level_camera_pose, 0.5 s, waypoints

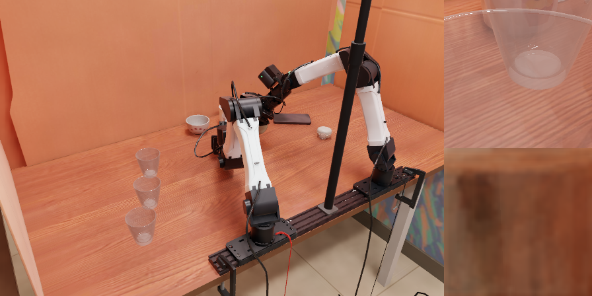R 113 669 1318, -61 77 21, -7 -32 95, 66. L 20 742 1284, 3 21 98, 100 1 -3, 72. Camera 782, 0 52 85, 100 0 0
R528667580439577521493468595066 L505686571503521598600501497072

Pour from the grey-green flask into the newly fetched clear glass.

R528663585467586539475453584060 L505687570503524597600500497065
